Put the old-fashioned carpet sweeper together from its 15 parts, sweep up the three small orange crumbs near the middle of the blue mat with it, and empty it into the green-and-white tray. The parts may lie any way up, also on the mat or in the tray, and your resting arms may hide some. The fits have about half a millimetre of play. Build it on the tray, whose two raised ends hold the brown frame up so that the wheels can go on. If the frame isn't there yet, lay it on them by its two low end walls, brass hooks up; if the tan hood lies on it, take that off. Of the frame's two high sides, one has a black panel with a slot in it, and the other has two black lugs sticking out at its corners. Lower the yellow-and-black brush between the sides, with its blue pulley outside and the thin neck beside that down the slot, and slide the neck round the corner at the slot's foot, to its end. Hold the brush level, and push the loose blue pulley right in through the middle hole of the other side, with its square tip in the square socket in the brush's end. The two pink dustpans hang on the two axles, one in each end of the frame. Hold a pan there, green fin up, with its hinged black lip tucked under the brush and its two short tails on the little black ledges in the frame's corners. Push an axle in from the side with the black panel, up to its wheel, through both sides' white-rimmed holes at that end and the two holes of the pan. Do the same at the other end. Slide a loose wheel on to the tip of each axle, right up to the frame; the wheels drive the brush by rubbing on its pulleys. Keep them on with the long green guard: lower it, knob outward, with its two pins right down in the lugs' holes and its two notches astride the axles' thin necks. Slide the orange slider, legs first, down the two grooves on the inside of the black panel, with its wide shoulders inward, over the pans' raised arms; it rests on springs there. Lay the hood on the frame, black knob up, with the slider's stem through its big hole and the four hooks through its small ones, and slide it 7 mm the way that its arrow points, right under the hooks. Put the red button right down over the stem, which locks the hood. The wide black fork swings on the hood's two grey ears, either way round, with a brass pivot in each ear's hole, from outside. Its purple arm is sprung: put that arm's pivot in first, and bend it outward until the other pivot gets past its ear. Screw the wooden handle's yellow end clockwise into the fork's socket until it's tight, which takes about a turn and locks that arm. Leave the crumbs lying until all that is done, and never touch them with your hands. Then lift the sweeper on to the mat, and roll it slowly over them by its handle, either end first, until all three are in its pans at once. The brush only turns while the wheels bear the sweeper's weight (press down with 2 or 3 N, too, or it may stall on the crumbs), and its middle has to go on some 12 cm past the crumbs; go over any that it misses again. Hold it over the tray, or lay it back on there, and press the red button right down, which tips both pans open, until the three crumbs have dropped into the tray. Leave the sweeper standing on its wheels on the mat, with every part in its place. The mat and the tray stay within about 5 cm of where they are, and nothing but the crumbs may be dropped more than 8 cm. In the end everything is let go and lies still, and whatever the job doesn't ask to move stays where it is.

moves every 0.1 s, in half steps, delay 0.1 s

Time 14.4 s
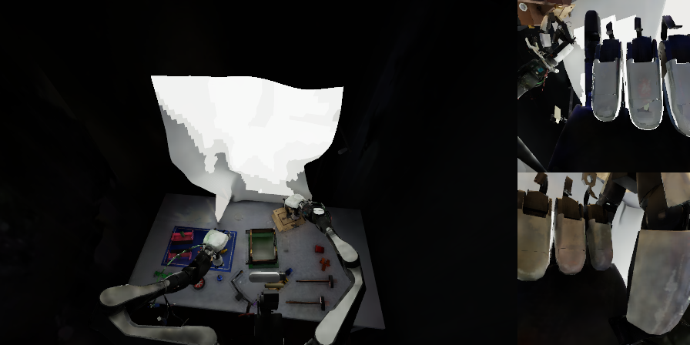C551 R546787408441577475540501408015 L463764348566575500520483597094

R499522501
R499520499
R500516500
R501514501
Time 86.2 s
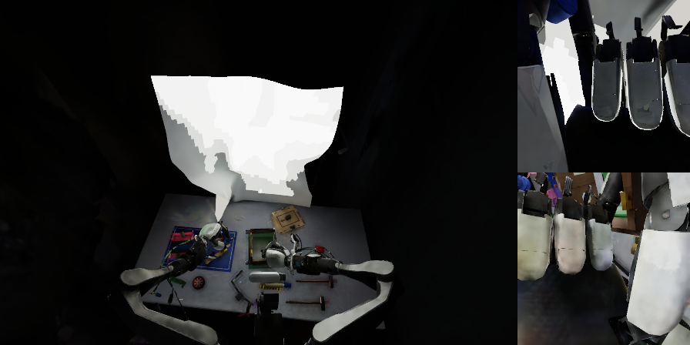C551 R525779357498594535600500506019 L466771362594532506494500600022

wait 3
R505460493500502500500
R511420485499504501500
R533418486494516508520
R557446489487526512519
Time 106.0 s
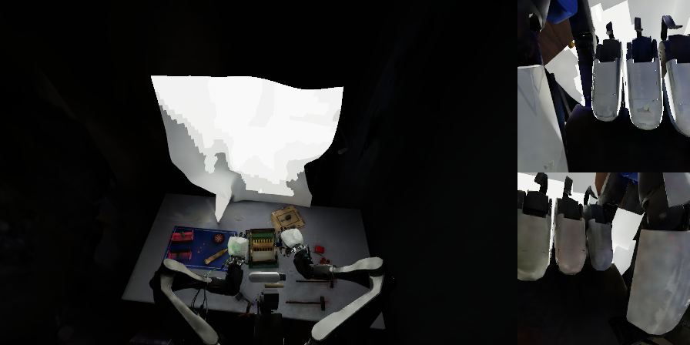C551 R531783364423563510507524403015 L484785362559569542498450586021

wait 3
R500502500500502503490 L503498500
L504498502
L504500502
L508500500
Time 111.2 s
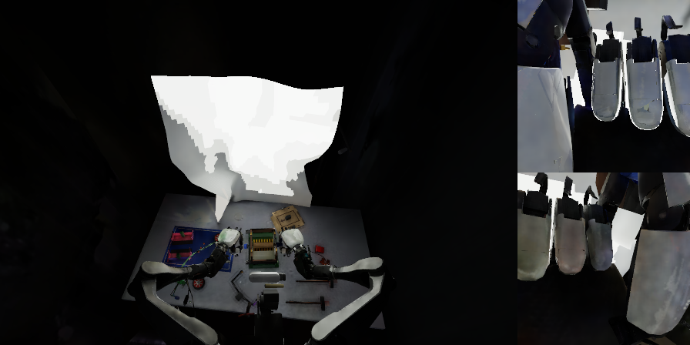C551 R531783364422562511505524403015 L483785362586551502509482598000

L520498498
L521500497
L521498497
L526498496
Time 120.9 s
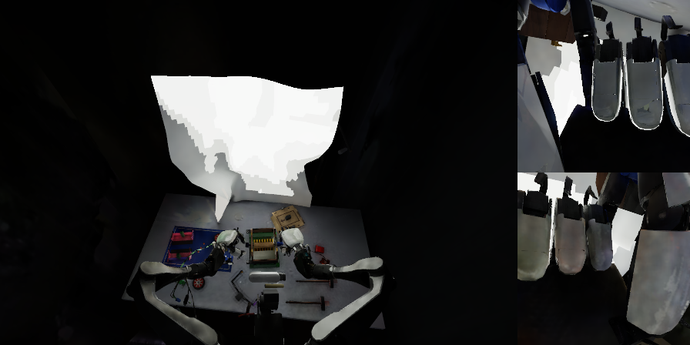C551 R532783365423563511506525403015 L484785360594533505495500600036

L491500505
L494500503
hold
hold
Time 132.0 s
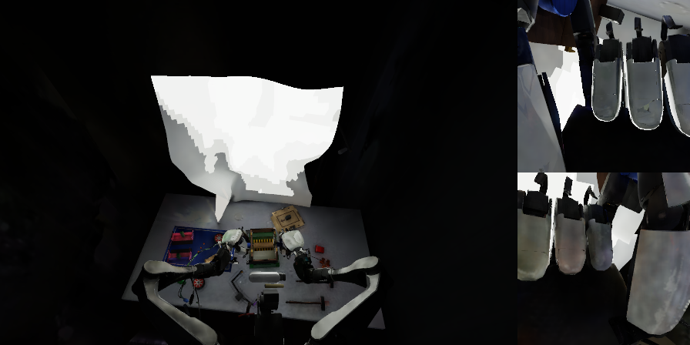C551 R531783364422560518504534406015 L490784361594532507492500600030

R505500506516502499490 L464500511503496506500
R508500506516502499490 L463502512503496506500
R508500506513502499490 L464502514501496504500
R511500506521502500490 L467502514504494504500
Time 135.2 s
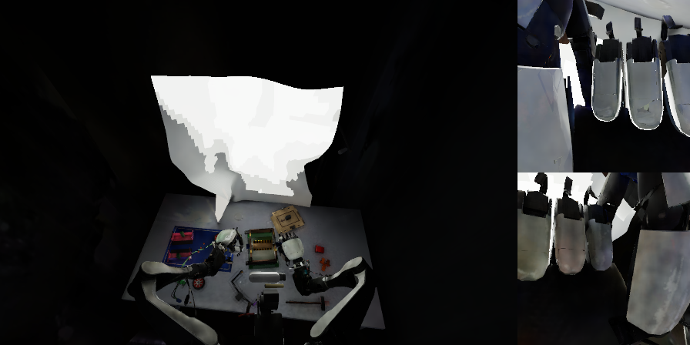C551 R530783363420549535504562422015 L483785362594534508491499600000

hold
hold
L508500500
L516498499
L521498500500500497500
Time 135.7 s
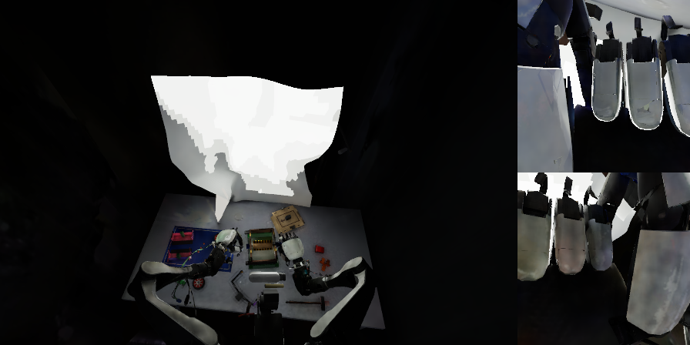C551 R530783363420549535504562422015 L483785362593535509491499600000

L526496498
L520498498
L518498499
L518498502
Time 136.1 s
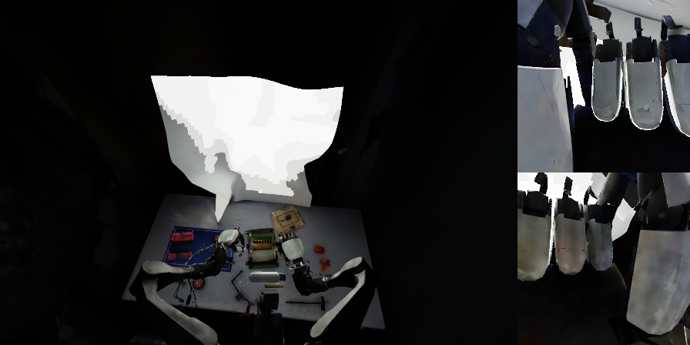C551 R530783363420549535504562422015 L486785362593535509491499600000

L517498501
L513498499
L507498499
L507498499
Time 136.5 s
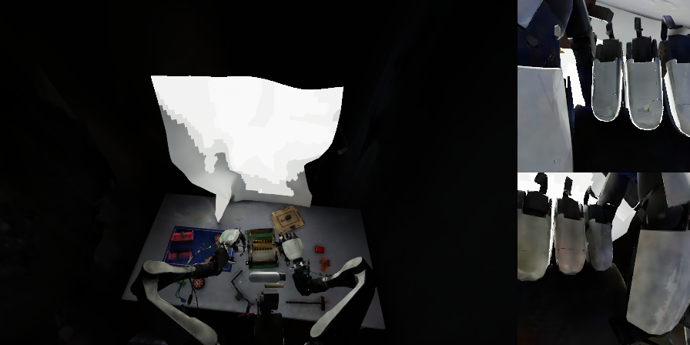C551 R531783364421549536504562422015 L487785362593535509491499600000

L507498499
L507498499
L507498499
L507500499
L504500499
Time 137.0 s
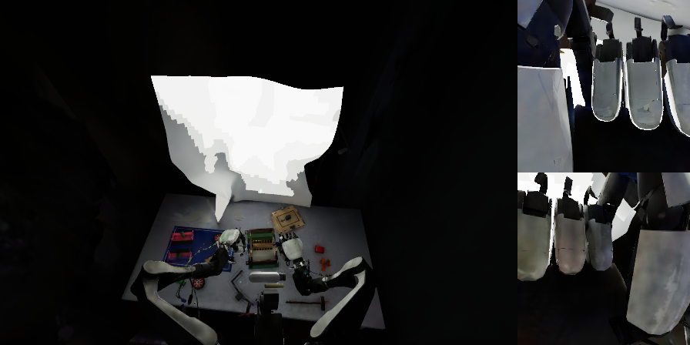C551 R531783364421549536504562422014 L487785362593535509491499600000

L504500499
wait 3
L487500498
L473500497
L465502497
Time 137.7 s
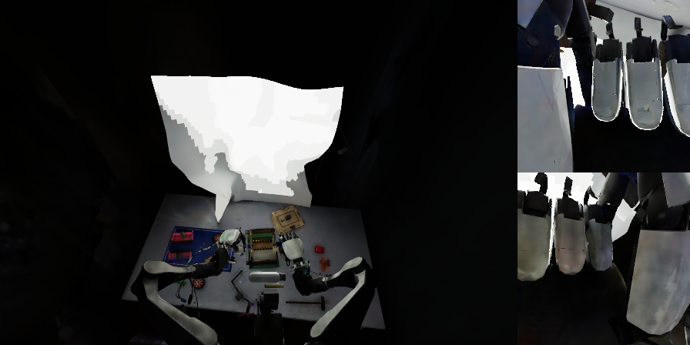C551 R531783364421549536504562422014 L487785362594532508491499600000

L459504499
L459506502500498506500
L459506505500496506500
L460506504500496506500
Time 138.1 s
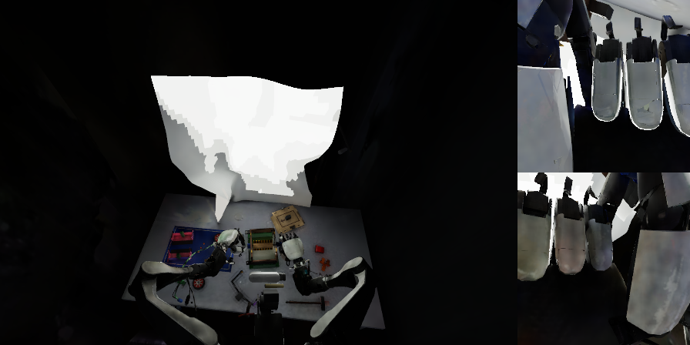C551 R531783364421549536504562422014 L485784361595531507493500600000

L460506504501496507500
L460506504501498507500
L466504504500498506500
L471504507501496507500
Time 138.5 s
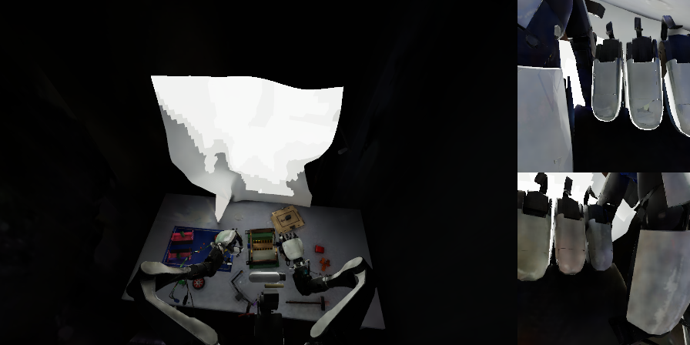C551 R531783364421549536504562422014 L482785361595531507493500600000

L476504506500496506500
L480504505
L480504505
L480502505
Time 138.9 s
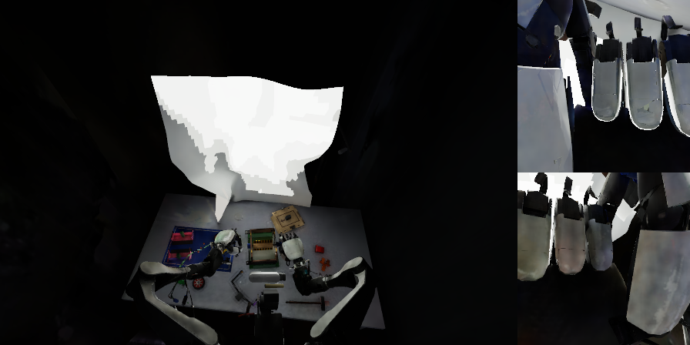C551 R531783364421549536504562422014 L481785361594532507493500600000

L483502505
L490502504
L496502501
hold
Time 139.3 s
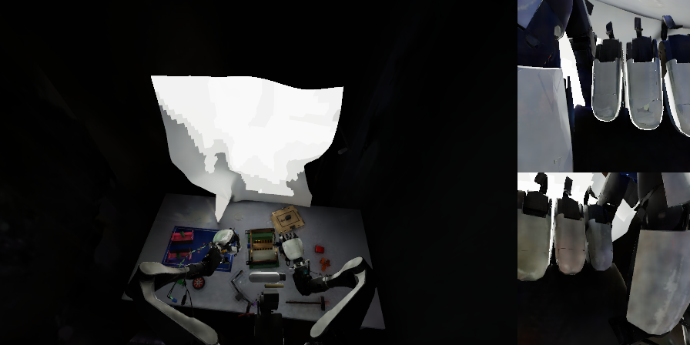C551 R531783364421549536504562422014 L479785362594533508491500600000

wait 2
R500500500500500500523
R500500500500500500523
R501500501500500500516
R500500500500500500511
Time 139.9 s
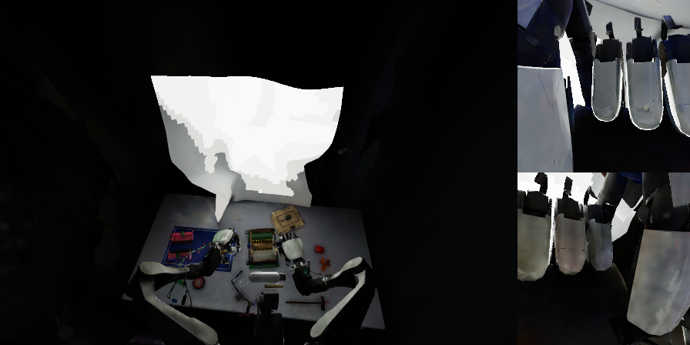C551 R531784364421550535504562422023 L479785362594533508491500600000

R500500500500500500508
R500500500500500500506
R500500500500500500505
R500500500500500500505
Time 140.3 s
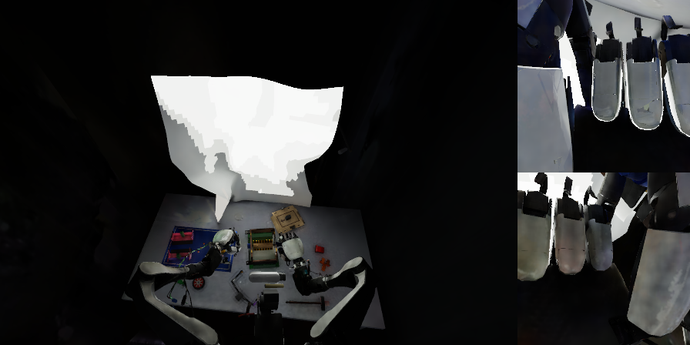C551 R531784364421550535504562422027 L479785362594533508491500600000

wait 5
R517486490501498499500 L513472499502506496534
R534472478 L523444498500512492534
R548464473503496497500 L530424500502516490529
R536472481 L518440505503510494517
R514478477505490493512 L518442502499514496511
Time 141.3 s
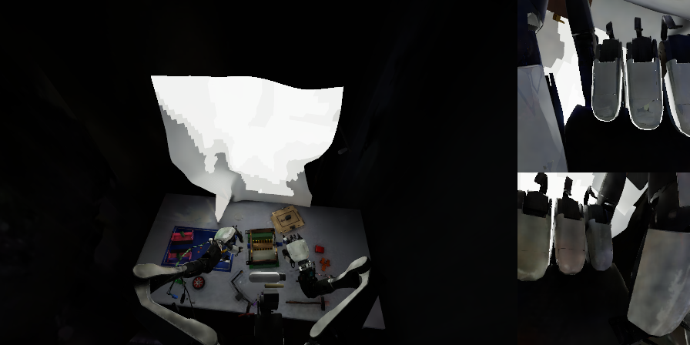C551 R536780360420550534506563423027 L483777361595530501499500600023

R494480470508484488512 L527436497495520494507
R488482463508480488510 L528426499496522493506
R483486461511478485507 L518422502492524497505
R481486461514476482506 L510422502486528505505
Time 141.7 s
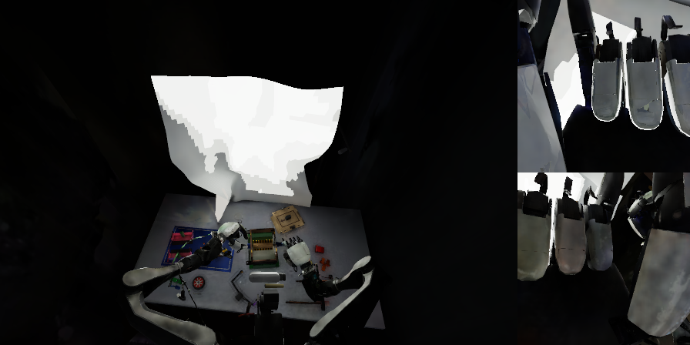C551 R535776353421555527522567429034 L489765359595526484515506599028

R478486461516474482505 L498432504483528510500
R481486461518474484505 L494442505478524512500
R485486462518474484505 L480466505475518517500
R486486464519474483505 L470484506475512523500
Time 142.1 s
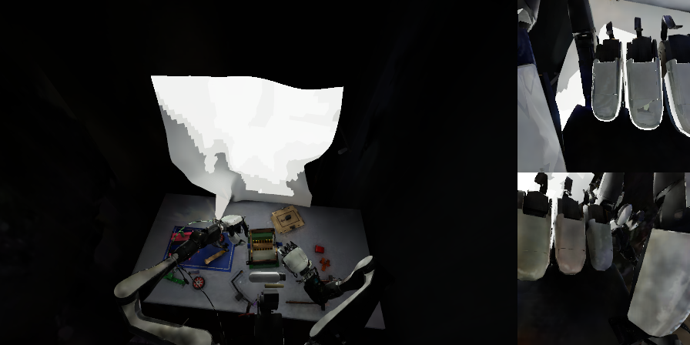C551 R530773346423560520540571442035 L487756358589529466529521593028

R487488465521474484500 L461498508473504524500
R489488464521476484500 L456504511473498524500
R493490463521476484500 L450510513475492526500
R493490463522476485500 L448514512475488526500
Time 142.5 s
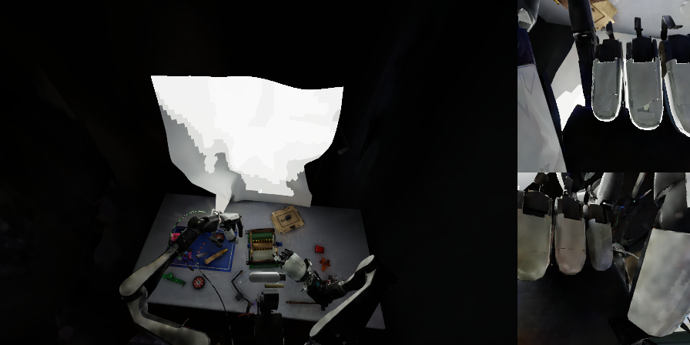C551 R527770337427566515559573465036 L478756359583537458523545586028

R496492463522476485500 L448516512475484526500
R498492462522476485500 L449516509476482527500
R502494463523476484500 L449516509478482526500
R503494465523474484500 L449516509479480524500
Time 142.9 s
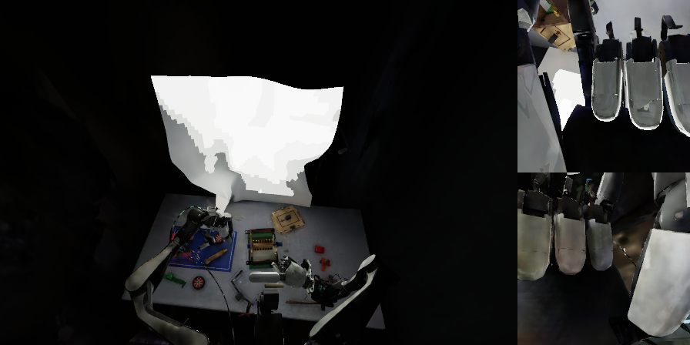C551 R526768330430570514569571486036 L468760360581544461506560580028

R506496465522474485500 L449518509479478524500
R507496464523476487500 L447520505480478526500
R512498462523476487500 L449520503483476526500
R512500462523474487500 L449520503483476526500
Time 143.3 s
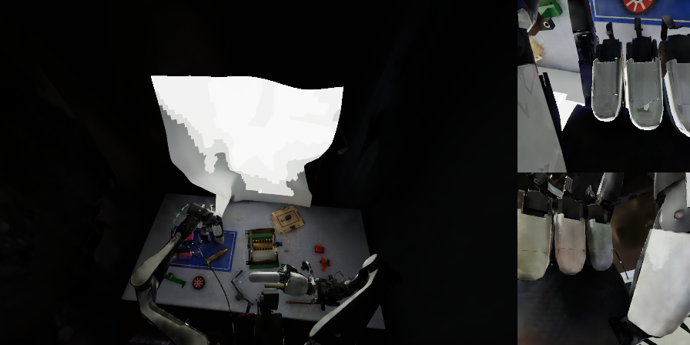C551 R526767322434574513575565511036 L457763361578552467483570570028

R516502464523474487500 L449520503485476525500
R517504465523476487500 L449520503485474525500
R522506464523474487500 L449518500486474526500
R524506464523474487500 L449518500487474528500
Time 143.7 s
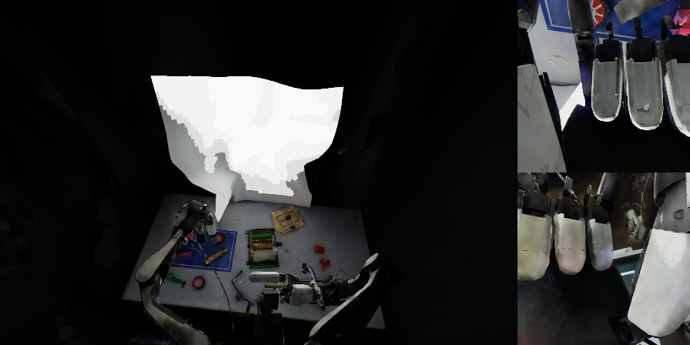C551 R528767312437577513575554538036 L446767362573564476457571556028

R528506469525474488500 L450518499487474528500
R531508469522474488500 L450520499489474526500
R535510471522474488500 L449520500490474528500
R538510471522472488500 L449520500492474529500
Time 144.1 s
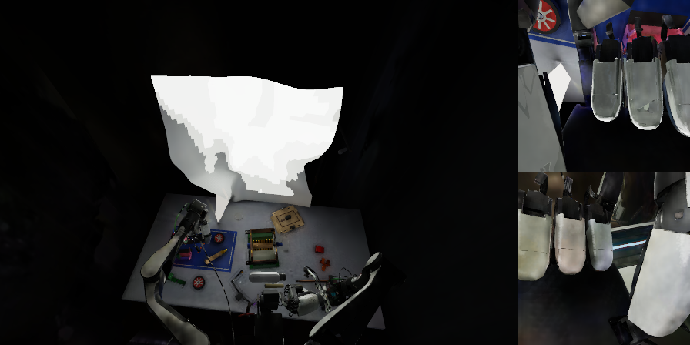C551 R533768305440579514568542560036 L436771361564575483436565541028

R541512474522472488500 L450518499494474529500
R545512478523472487500 L452518498494476529500
R550514481522472485500 L449518498494476529500
R553514481520472487500 L449520498496476531500
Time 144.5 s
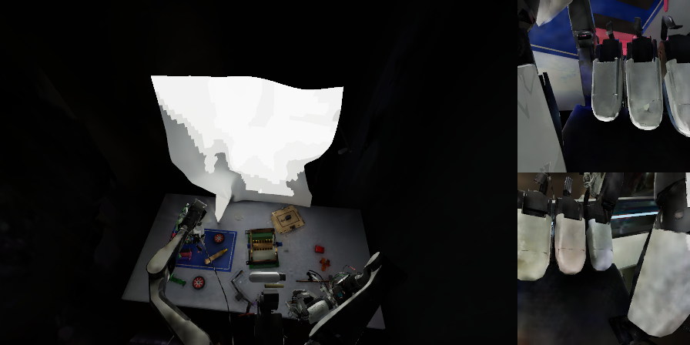C551 R540770299443581513558529576036 L427774361553584490420553527028

R559516487520472487500 L449520498497476532500
R563518489520472487500 L449520498497478532500
R568518498522472485500 L451520496497480532500
R571518501521472484500 L449520495498480534500
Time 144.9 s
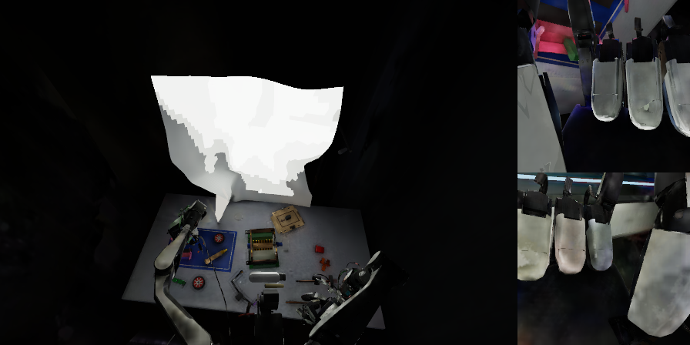C551 R551773295446583513542513590036 L416777361535594496407535512028

R576518509521474484500 L452522492498480534500
R577518514521474484500 L455522492498482534500
R553512514513484488500 L473516494496490522500
R550510522512486489500 L478516493498492521500
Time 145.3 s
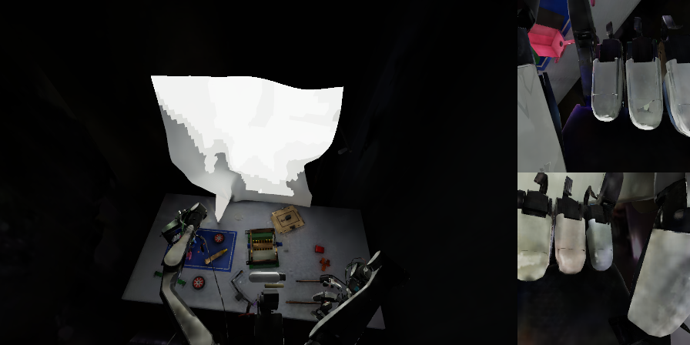C551 R565776295452586514525498597036 L406780360514599499401514500028

R560512527516484488500 L472520493499488525500
R557512527515484489500 L472518490496490522500
R555512537516488488500 L487512495498494513500
R559514541517486490500 L501506499
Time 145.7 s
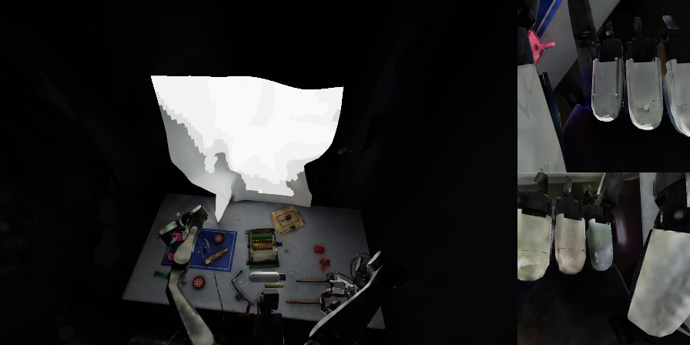C551 R576779299457588517513487598036 L401783358500600498400500492028

R559514544517486490500 L504502502
R556514552519488488500
R551514559520492490500
R547512560519492491500
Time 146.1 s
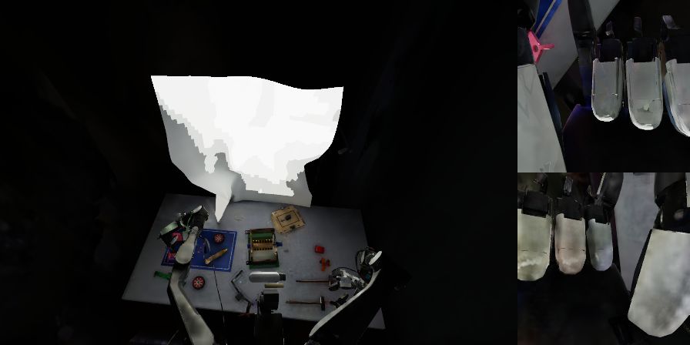C551 R586781306461589523504477597036 L401784358499600499400499492028

R532508541513494494500
R521506538510498496500
R515506535509500498500
R513508535510498499500
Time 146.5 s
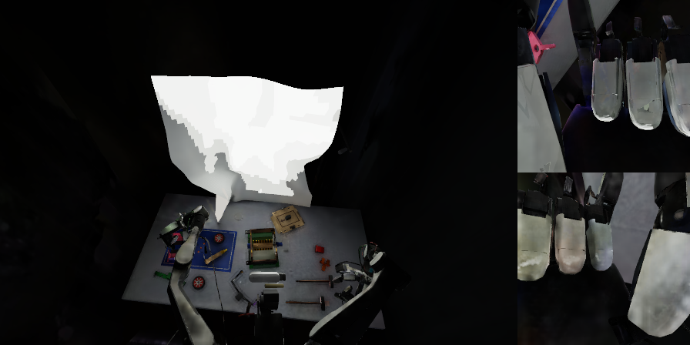C551 R592782314464589529499469595036 L402784358499600498400499492028

R511506530510498499500
R510506523507498499500
R509504519506500497500
R508504517
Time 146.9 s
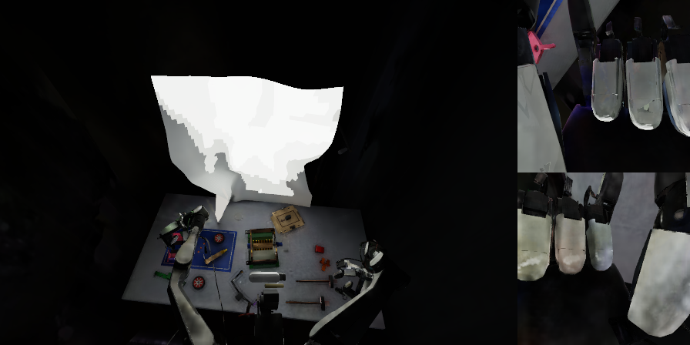C551 R594783319464587533498464593036 L402784358499600498400499492028

R506502516504500499500
R506502516506498500500
R505502514
R504502510
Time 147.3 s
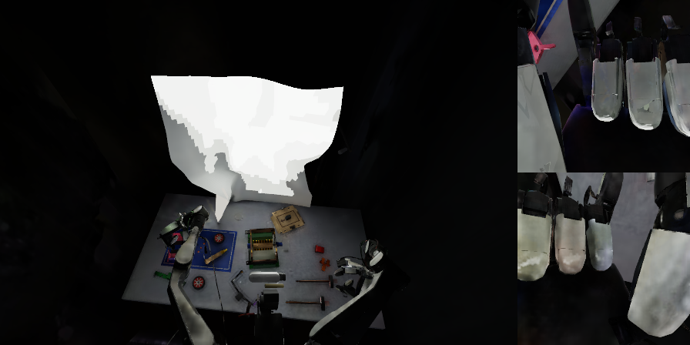C551 R595784322465586536498461592036 L402784358499600498400499492028

R500502506
hold
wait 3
R500516500501500499496 L501514489499500499496
R500530500 L501526480
